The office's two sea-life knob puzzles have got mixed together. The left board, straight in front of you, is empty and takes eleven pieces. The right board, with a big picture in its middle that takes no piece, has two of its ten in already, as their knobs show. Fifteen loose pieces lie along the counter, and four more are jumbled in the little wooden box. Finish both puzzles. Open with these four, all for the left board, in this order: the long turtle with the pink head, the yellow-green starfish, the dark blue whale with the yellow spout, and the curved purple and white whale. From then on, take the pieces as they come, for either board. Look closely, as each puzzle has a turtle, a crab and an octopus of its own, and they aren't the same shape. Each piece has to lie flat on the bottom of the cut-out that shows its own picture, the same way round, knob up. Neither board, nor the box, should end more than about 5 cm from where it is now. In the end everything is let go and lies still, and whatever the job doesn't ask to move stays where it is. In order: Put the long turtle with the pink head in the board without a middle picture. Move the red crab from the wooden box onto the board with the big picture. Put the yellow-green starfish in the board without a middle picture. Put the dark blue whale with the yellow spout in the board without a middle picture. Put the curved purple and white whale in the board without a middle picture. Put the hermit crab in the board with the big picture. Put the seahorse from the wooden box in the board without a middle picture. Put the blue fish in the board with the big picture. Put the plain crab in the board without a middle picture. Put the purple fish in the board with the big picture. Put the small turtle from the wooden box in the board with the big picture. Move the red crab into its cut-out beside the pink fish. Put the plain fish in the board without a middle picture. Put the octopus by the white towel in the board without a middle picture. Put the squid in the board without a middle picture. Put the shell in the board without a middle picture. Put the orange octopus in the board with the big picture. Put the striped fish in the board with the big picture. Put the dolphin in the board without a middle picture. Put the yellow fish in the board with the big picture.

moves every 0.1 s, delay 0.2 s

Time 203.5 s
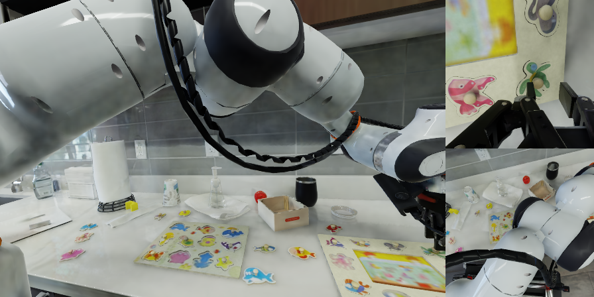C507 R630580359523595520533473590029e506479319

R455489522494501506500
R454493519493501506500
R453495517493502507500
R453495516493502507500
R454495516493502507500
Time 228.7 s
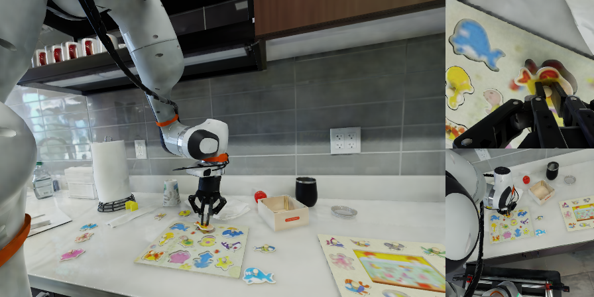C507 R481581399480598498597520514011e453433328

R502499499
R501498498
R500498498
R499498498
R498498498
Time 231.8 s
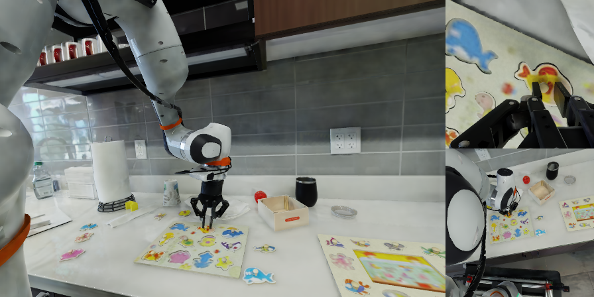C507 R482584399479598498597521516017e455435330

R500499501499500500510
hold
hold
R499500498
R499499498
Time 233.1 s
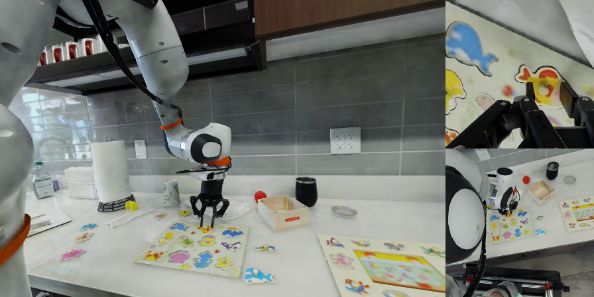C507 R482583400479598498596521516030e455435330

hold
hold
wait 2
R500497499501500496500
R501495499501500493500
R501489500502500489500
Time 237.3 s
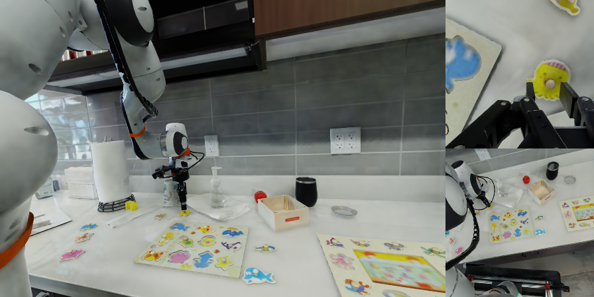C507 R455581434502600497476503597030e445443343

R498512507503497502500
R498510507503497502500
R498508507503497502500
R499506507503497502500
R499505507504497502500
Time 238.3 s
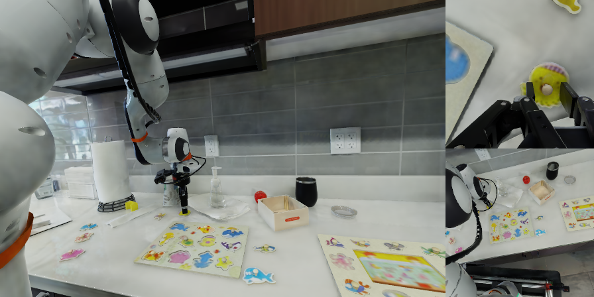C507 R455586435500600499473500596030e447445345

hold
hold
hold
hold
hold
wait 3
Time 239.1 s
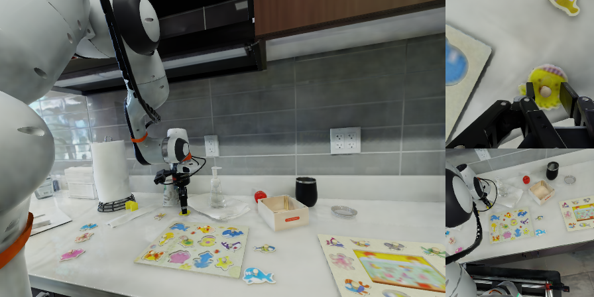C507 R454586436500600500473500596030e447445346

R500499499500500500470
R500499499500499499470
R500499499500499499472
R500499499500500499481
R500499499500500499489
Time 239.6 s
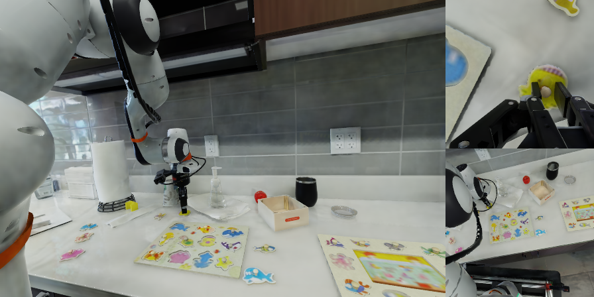C507 R454586436499600500473500596015e447445346

R500499499500500499489
R501499499500500499489
R501499499
R502499499
R502499499
R502499499
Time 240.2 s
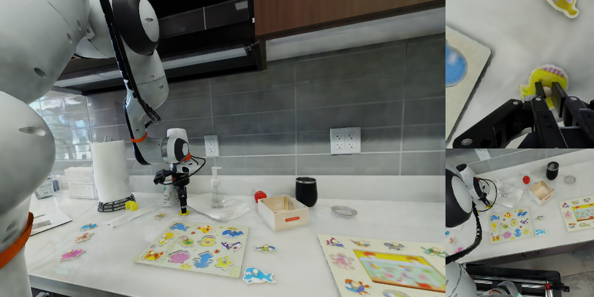C507 R454586436500600500473500596011e447445346

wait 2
R500497498
R500494498
R500487498
R500481498
R502475493498506500490
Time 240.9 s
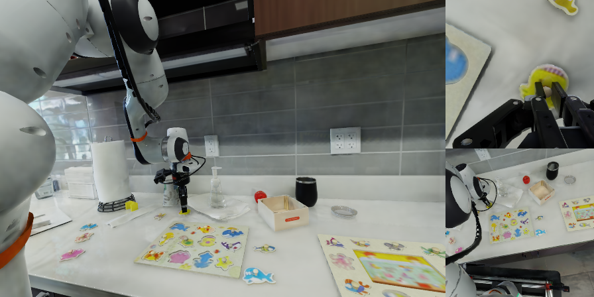C507 R455585436500600500473500596011e446445345

R504472487497511500490
R508475478496518500490
R510479471496523500490
R511486466495526500490
R511491464495527500490
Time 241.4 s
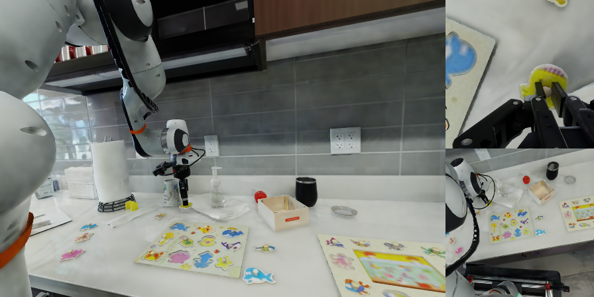C507 R457577435502600501483500599011e446440340

R510494464495528500490
R510495464495528501490
R510496464495528501490
R510496465495528501490
R510496465495528502490
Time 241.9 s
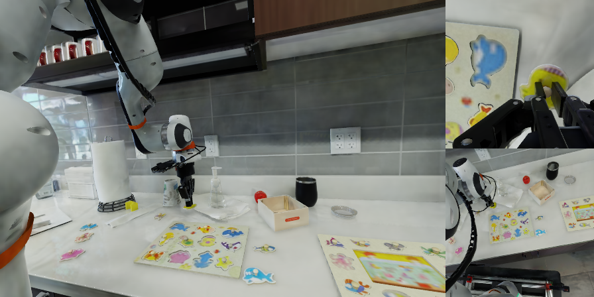C507 R464574423503600496516503599011e444436335

R510497466495528502490
R510497466496528502490
R510497467496528502490
R509497467496528502490
R509496467495528503490
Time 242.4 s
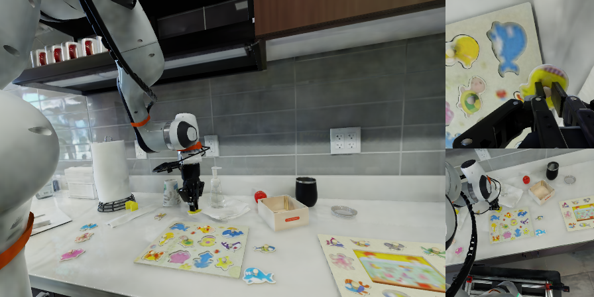C507 R471574412501600492549507587011e445433330

R509496467496528503490
R509496468496528503490
R510497468496528504490
R510497469496528504490
R511499469496528504490
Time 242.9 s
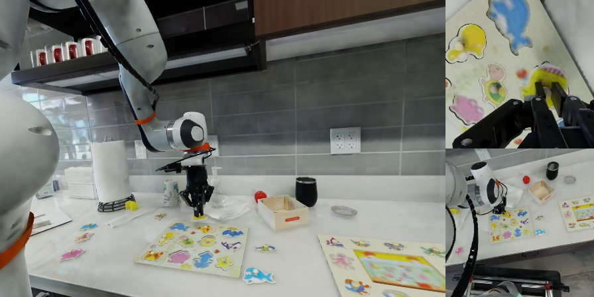C507 R476574400497599488575510565011e446430326

R511500470497528504490
R509502472497527504490
R508504476498525504490
R505503482498520504490
R503506489499517503490
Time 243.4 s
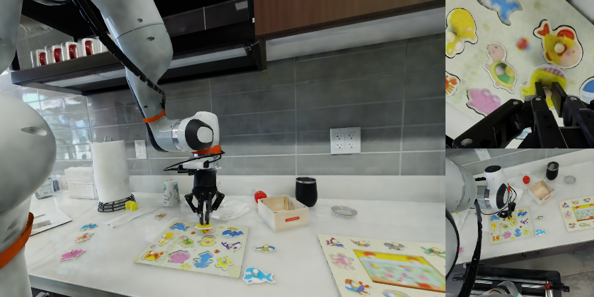C507 R482575388490599486592514536011e447429322

R501507494499514503490
R500508498500511502490
R500509500500509502490
R501510501500508502490
R502512503500506501490
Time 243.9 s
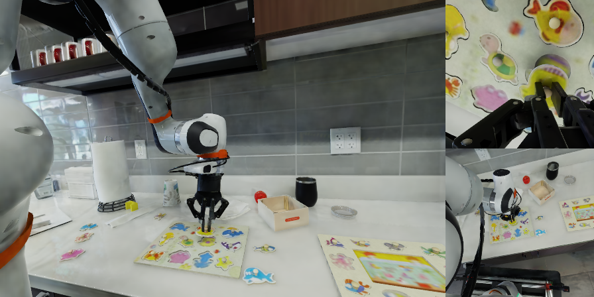C507 R484577383486598487597517519011e449428321

R503514505501505501490
R503513506501503501490
R503511506
R502508507
R502506507
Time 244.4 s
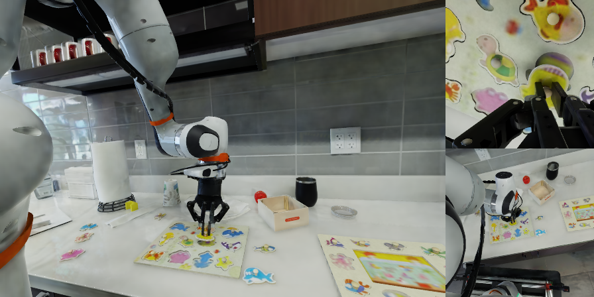C507 R483580381484598487598518513011e449429323

R502505508
R502505507
R502504506
R502503505
R501501503
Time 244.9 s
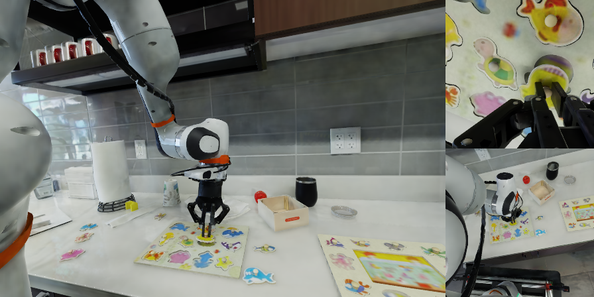C507 R484581382484598488598518512011e450430324

hold
hold
hold
hold
hold
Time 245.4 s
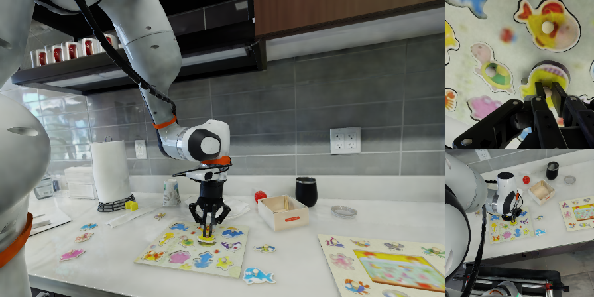C507 R484582383483598488598518513011e450431325

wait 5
R499502499
R500504499500499500490
R500506499
R500507499
R500507500
R501507501
R502506502
R504505503
R504504504
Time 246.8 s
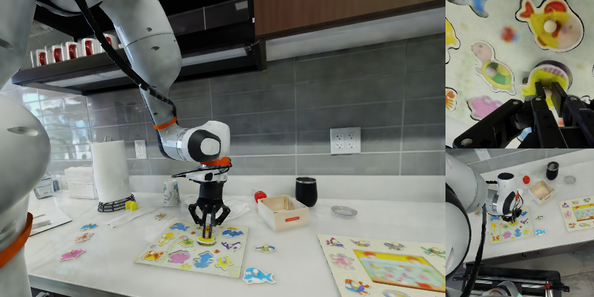C507 R484583383483598488597519513011e450431325

R505504504
R504504504500500499514
R504505504500500499506
R503505503500500499506
R503505503
R503504503
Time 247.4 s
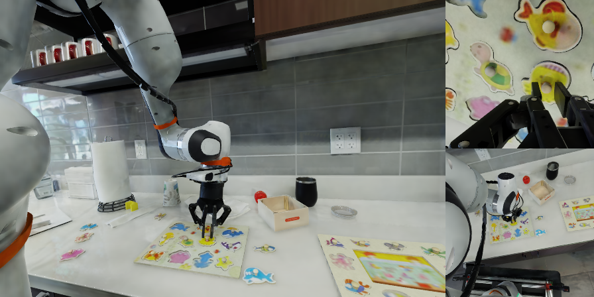C507 R484583383483598488597519513017e451431326

R502503502
R501502502
hold
hold
hold
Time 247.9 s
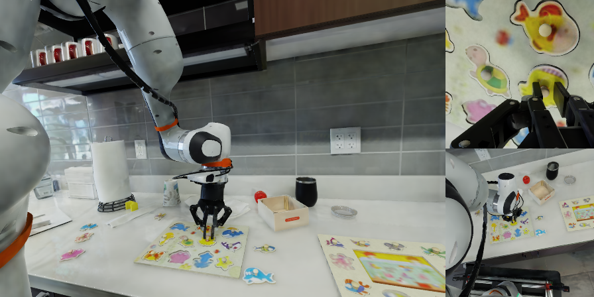C507 R485584384483598488597518513016e451432327

hold
R500499499500500500512
R500498499500500500512
R500498499500500500510
R500498499
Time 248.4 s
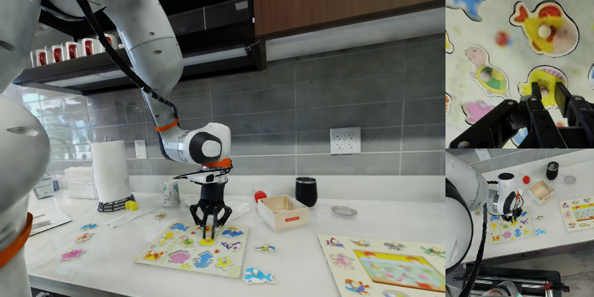C507 R485584384484598488597518514023e451432327

R500498499
R500498499
R500498499
R500498499
R500498499
R500498499
R500498499
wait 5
R499500498
R500498498498500497500
R500496498498499493500
R500489498497499489500
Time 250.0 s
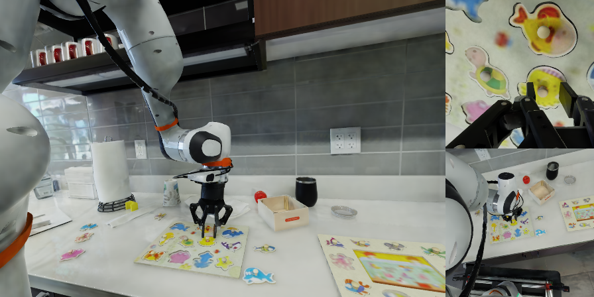C507 R485584384484598488597518513029e451432327

R498484499497500487500
R490476502498496487500
R484470504499492487500
R472473506500488491500
R462477507500486495500
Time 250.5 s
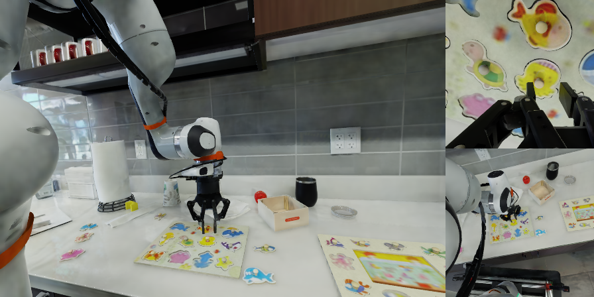C507 R486580384495598483598507516029e448430325

R456485507499484498500
R454491507499483499500
R453495508499483500500
R452498509499482500500
R453499509499482500500
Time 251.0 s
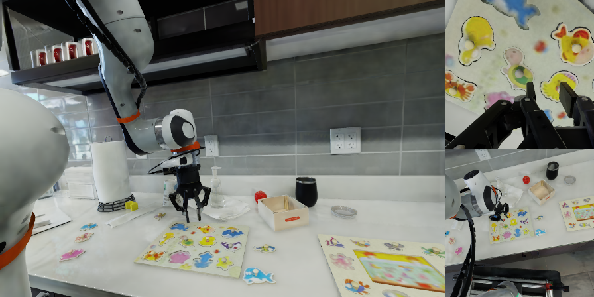C507 R472572389506599485593500537029e441426318

R454499510499481500500
R454499510499480500500
R454499510499480500500
R454499511499479500500
R455499512499479500500
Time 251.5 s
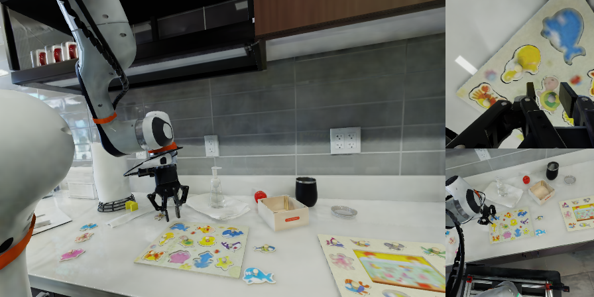C507 R454572393510599486583500556029e437425317

R455499514500479500500
R455500516500480500500
R455500517500480500500
R455502518499480500500
R454503518499480500500
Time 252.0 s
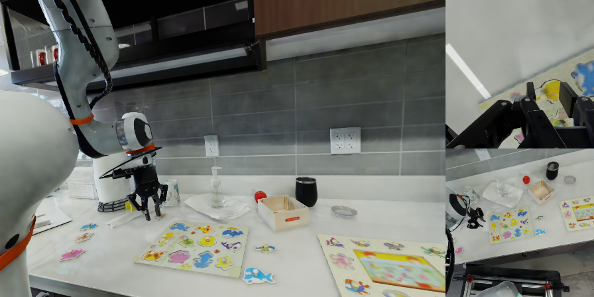C507 R437571396513599489566500575029e433426318

R454505518498479500500
R454507518498479499500
R454507519498480499500
R453508519498480499500
R453508519497480499500
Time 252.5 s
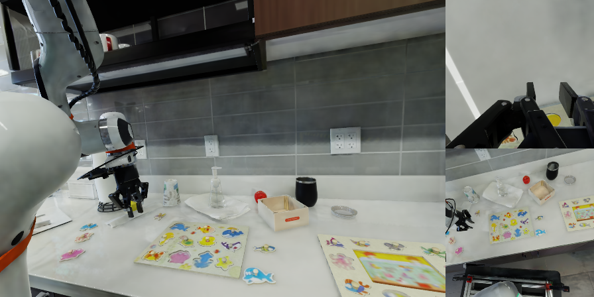C507 R420570401515599494546499589029e429426319

R452508518497480499500
R452508518497480499500
R452508518498480499500
R452508518498480499500
R451509518497480499500
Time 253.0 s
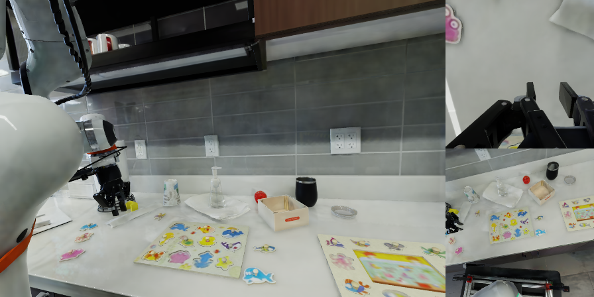C507 R403569406516599498523498597029e425429323

R451509518497479499500
R450510518497479499500
R450511518498480499500
R450512518498480498500
R450514518498480498500
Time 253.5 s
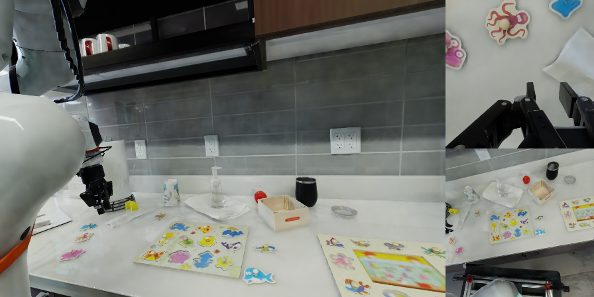C507 R386569411516599502498498600029e420432327

R452519517497480498500
R456523516497482499500
R466524513497486499500
R476527510497488499500
R483528508498490499500
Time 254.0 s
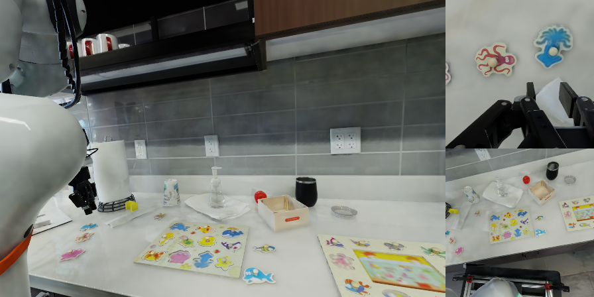C507 R370571416516599506475498597029e414437333

R486528506498491499500
R486526505499492500500
R487524505499494501500
R489522505499496501500
R491521505500497501500
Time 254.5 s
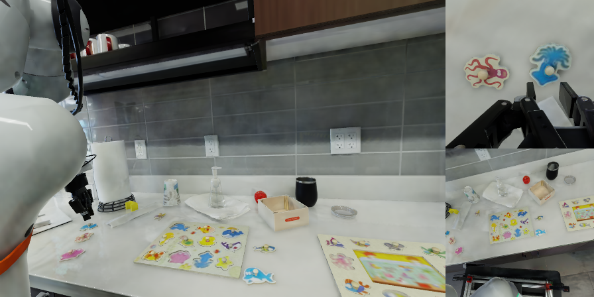C507 R366578417517598506466500594029e412441338

R492520505
R493519505
R494519505
R493516505
R493514505
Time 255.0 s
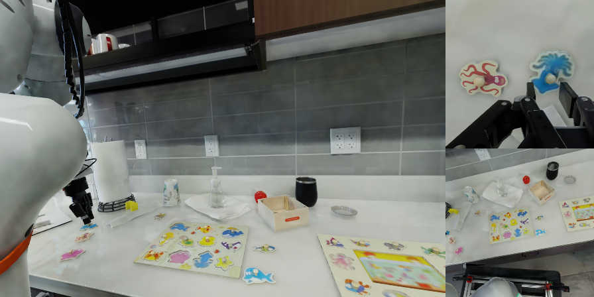C507 R366581417517598506464501593029e411443340

R492512505
R493511505
R493511504
R494510503
R495508502
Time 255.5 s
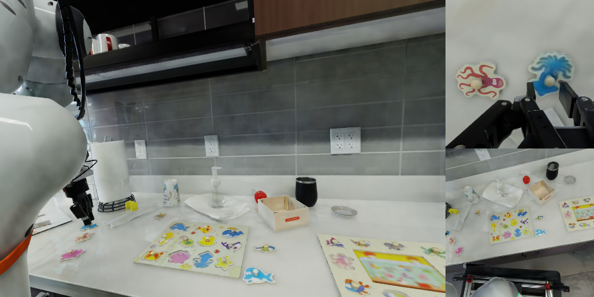C507 R365583418517598506464500593029e411444340

R497504502
hold
hold
R501498500
R501498499
